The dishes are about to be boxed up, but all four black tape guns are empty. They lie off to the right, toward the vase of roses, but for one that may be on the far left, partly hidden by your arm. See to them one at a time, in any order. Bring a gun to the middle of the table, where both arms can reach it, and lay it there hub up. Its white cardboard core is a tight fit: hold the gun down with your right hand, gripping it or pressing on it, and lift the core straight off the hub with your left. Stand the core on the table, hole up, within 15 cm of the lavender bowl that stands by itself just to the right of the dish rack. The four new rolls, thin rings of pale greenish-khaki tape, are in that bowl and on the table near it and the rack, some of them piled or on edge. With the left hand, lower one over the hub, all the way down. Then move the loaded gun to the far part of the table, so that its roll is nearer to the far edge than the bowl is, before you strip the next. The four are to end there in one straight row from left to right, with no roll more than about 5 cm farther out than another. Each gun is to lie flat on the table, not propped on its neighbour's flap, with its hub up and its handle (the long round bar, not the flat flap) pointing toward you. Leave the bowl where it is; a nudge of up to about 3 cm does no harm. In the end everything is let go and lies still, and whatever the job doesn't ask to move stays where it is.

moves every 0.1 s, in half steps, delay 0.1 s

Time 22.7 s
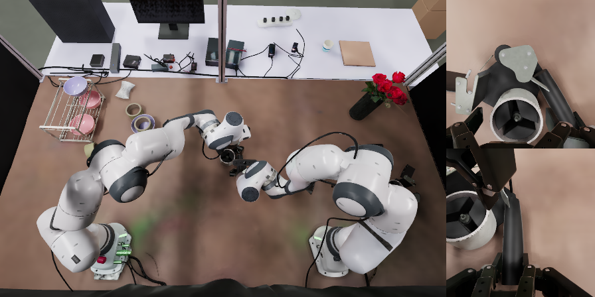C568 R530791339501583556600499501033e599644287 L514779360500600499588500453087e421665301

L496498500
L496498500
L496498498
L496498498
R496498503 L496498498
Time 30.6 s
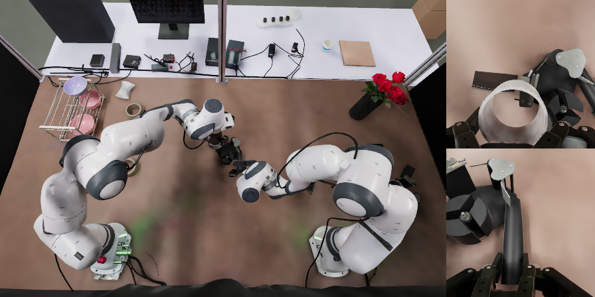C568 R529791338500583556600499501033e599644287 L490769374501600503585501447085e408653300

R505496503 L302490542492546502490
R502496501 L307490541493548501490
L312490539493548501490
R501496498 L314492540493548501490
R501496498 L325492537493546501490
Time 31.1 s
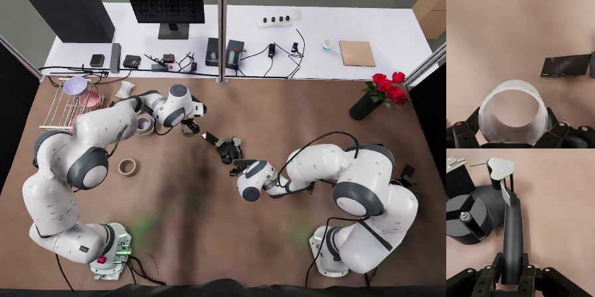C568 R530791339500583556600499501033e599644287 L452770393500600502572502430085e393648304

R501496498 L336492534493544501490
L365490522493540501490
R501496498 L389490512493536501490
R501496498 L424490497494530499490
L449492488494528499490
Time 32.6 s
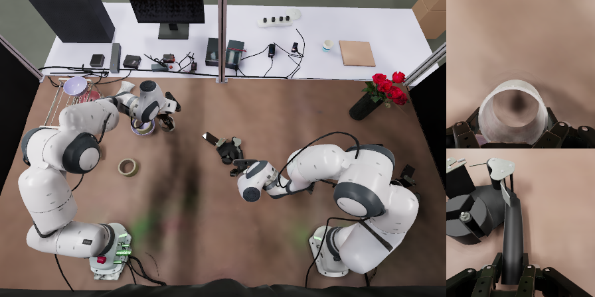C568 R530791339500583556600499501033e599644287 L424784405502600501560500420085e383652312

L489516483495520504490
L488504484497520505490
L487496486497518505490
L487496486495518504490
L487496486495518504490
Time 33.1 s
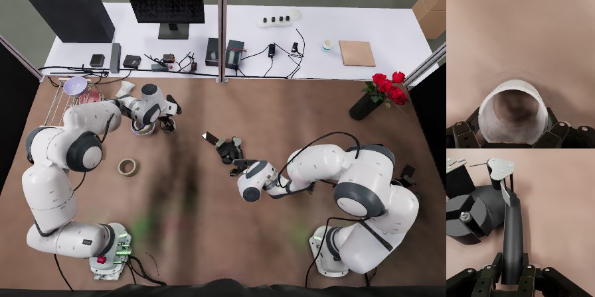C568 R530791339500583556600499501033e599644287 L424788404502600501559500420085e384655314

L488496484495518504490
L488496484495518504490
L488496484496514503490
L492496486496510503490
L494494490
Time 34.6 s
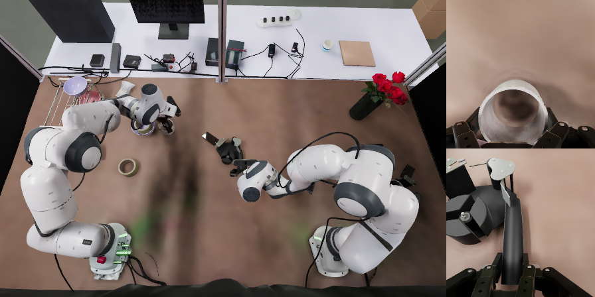C568 R530791339500583556600499501033e599644287 L423788402500600498552499415085e383654313

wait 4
L503500504
L504500502
R499500502500500500514 L504502502
R499500502500500500510 L504504502
R499500502500500500510 L504508502
L504514502
R505506496 L504516502
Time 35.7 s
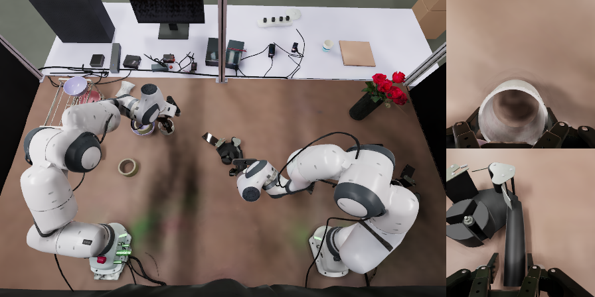C568 R529790339499583556600500501043e599644287 L423788402500600499552499415085e383654313

R508508493 L504516502
R508508493 L504516502500498500514
R508508493 L503514504
R507508495 L503514504
R505506496 L503514504
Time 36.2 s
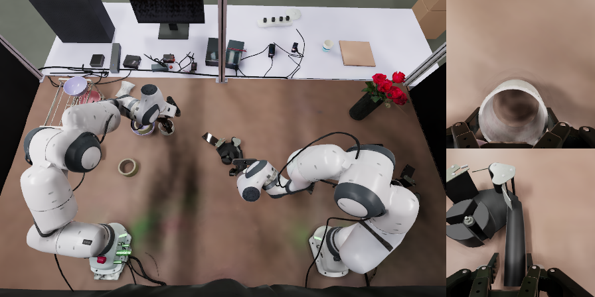C568 R529790339500583556600500501042e599644287 L423788402500600499552499415087e383654313

R504504497 L503514504
L503512504
L502506505
L502502505
L501498507
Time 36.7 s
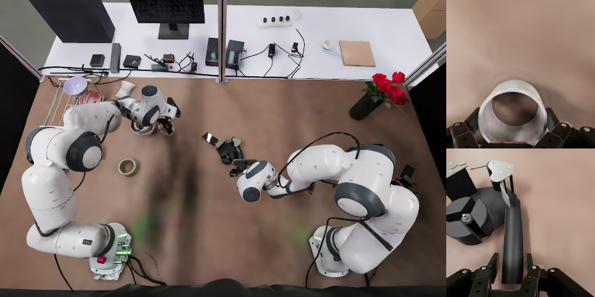C568 R530791339500583556600500501042e599644287 L423790401500600498553499415088e383655314

L501496507
L502488505
L500480504
L499448502
L496416500
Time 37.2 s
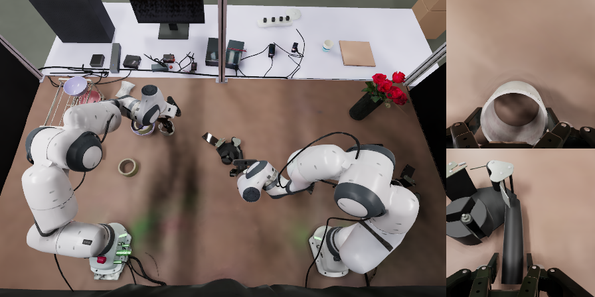C568 R530791339500583556600500501042e599644287 L423789403500600500553500415088e383654313

L478396502497496501500
L462386502497492501500
L432410513496484498500
L408440523495478497500
L378468540493470496460
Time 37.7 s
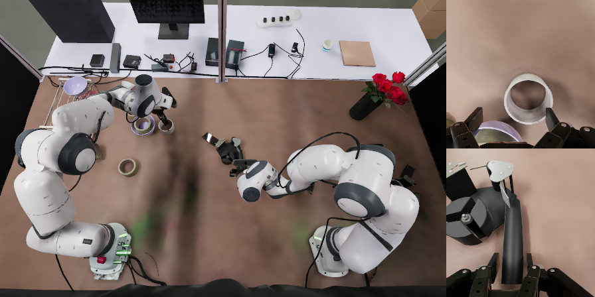C568 R530791339500583556600500501042e599644287 L417775409499600502557503418088e381650310

L358484555493464496460
L349492568494460494460
L348496579494458494460
L355502583495460493475
L363504585495460493484
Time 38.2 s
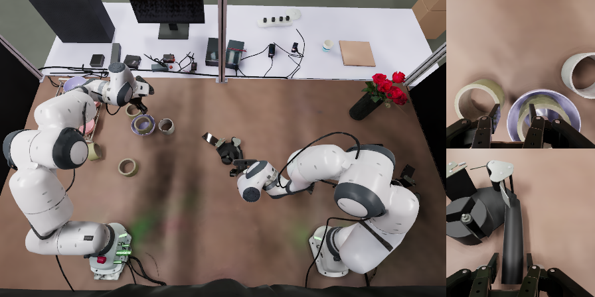C568 R530791339500583556600500501042e599644287 L383770422497600502576503435029e372653313

L385506577495464493500
L405504569495468493500
L437504552495478493500
L463502539496484491500
L488510523496490491500
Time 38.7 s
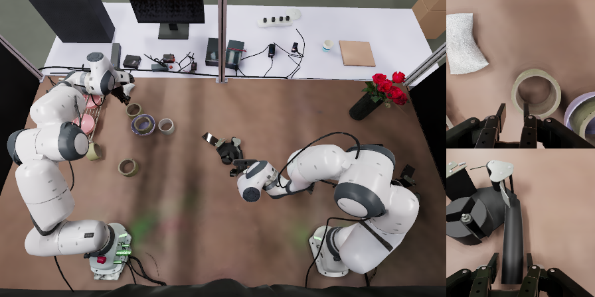C568 R530791339500583556600500501042e599644287 L361771434497600501587503450028e366662320

L502516513496494491500
L510520503495496493500
L512520500495498493500
L513512498497498494500
L513504498497498494500
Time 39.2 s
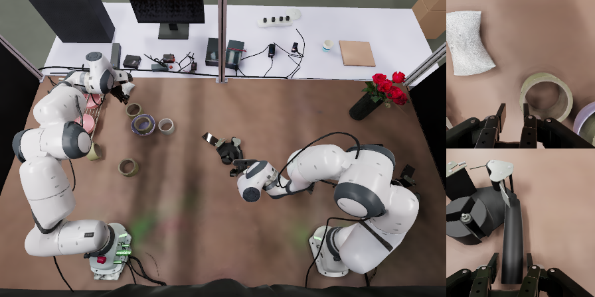C568 R530791339500583556600500501042e599644287 L360775436498600500588502452028e365666322

L512498500497498494500
L512496500498498495500
L512498500497498494500
L513498498497500494500
L511498497497500494500
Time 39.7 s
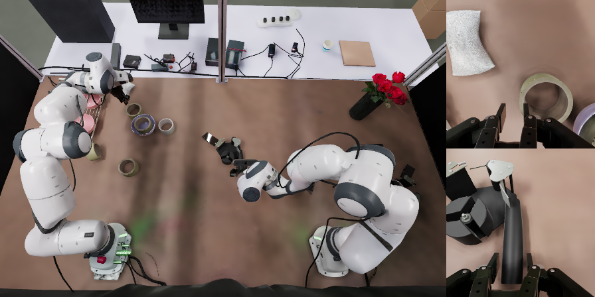C568 R530791339500583556600499501042e599644287 L361775436499600500588501453028e365666323

L507500499
hold
hold
hold
hold
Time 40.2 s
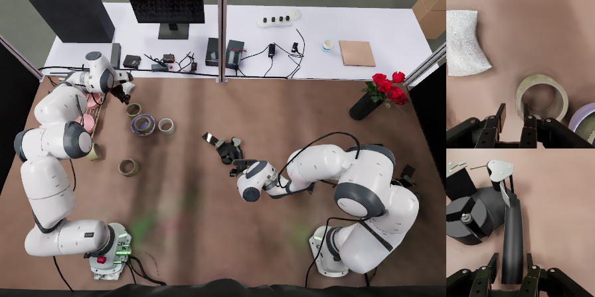C568 R530791339500583556600499501042e599644287 L362775436501600499589499454028e365667323

hold
hold
hold
L501502494
L505504491
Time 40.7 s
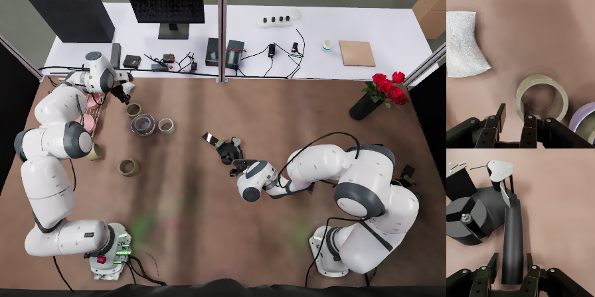C568 R530791339500583556600499501042e599644287 L362775436501600499588499453028e365667323

L507518490
L507530490
L506544489
L504554493
L502548496
L501540498
L500524500
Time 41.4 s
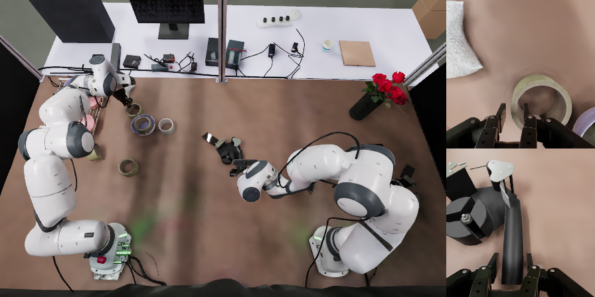C568 R530791339500583556600499501042e599644287 L363782435501600497588498452028e365670325

L500510500
hold
hold
L499500502505498503472
L499500502505498503472
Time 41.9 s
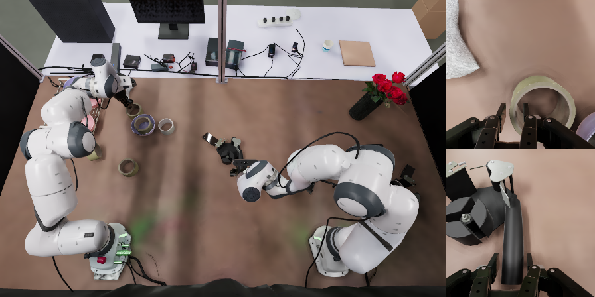C568 R530791339500583556600499501042e599644287 L363784435501600498588498452026e365671325

L499500497504498502474
L501500494502498501490
L499500493502498501491
L499500493502498501491
L499500493
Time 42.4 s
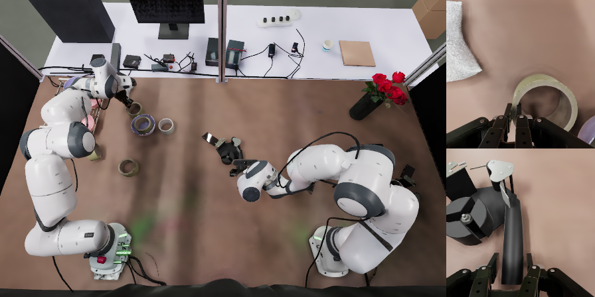C568 R530791339500583556600499501042e599644287 L363784436501600499588499452009e365671325

L499500493
L499500493
L499502493
L499500497
L497498501
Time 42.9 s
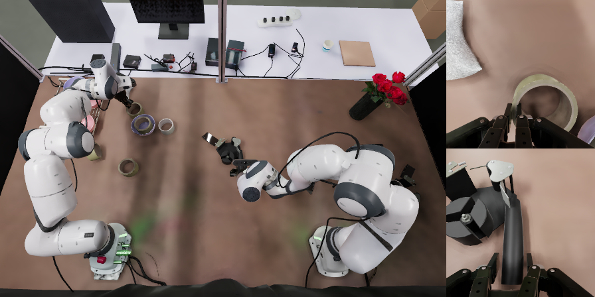C568 R530791339500583556600499501042e599644287 L363784435501600500588499453009e365669324

L493488508
L488476514
L493436512
L499396511
L524354497
L547326485
L588348459
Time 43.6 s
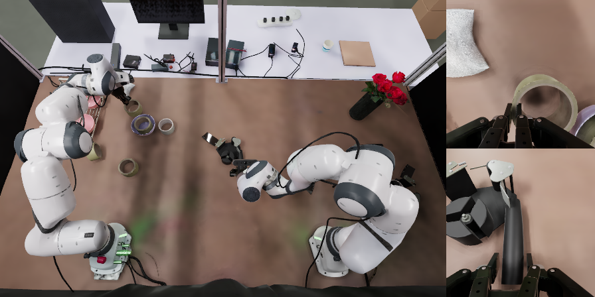C568 R530791339500583556600499501042e599644287 L364771436500600500588500453009e367663321

L620384434501502498491
L651434407502502496491
L668468391
L676484386505502496491
L679488385506502497491
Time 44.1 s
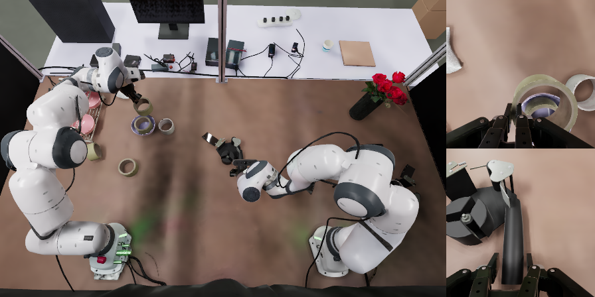C568 R530791339500583556600499501042e599644287 L392758421502600501588499453009e374649309

L677484389508502498491
L675478392508502498491
L675474397508502498491
L674472401510502499491
L674472406510502499491
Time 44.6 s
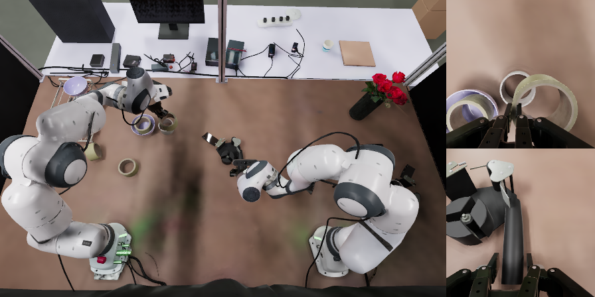C568 R530791339500583556600499501042e599644287 L428759399504600503589498454009e384640298

L675474409510502499491
L678474412511502497491
L679474413511502497491
L680474416511502497491
L682474417511502497491
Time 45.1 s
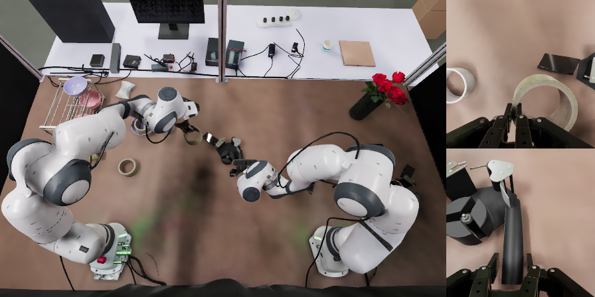C568 R530791339500583556600499501042e599644287 L459759379505600506589498454009e391638291

L678478424511502497491
L676484432511502497491
L658500452509502496491
L643514471507502495491
L612532495505502496491
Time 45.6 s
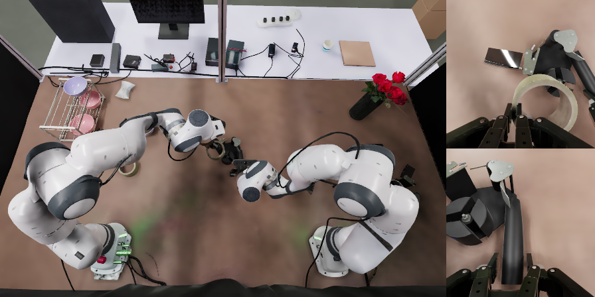C568 R530791339500583556600499501042e599644287 L488758358506599511588500453009e400639286

L589542512
L565540526
L550534534
L539518537
L535504535
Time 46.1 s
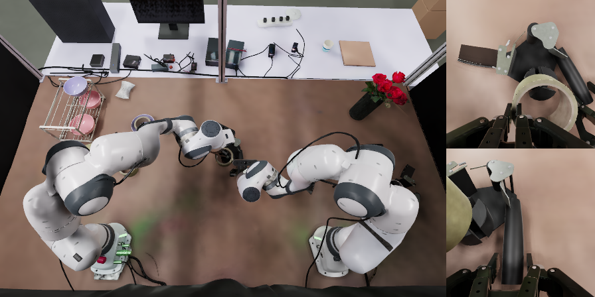C568 R530791339500583556600499501042e599644287 L497768354506599511588500453009e406643289

L534492534506500497491
L535486533506500497491
L536484531
L534486530
L534486530
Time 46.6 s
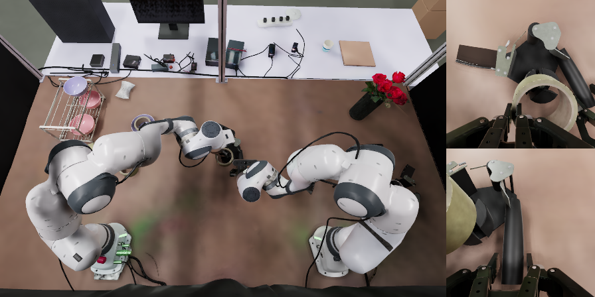C568 R530791339500583556600499501042e599644287 L497769354506599511588500453009e407645290

L530488528
L526490523
L517490519
L509492512
L502492505
